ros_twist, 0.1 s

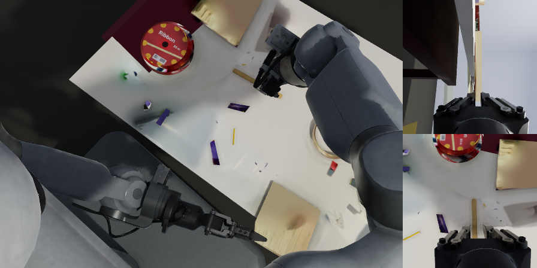R 501 1 12, -5 30 -95, 98 19 1, 25. L 265 -206 7, 41 -91 0, 0 0 100, 11. Camera 131 -173 1210, 17 15 -97, 66 -75 0

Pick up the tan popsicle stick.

right_twist: {linear: {x: 0.000, y: 0.000, z: 0.000}, angular: {x: 0.02, y: 0.05, z: -0.02}}
right_gripper: {position: 0.019}
left_twist: {linear: {x: 0.002, y: -0.005, z: 0.006}, angular: {x: 0.00, y: 0.00, z: 0.00}}
left_gripper: {position: 0.000}
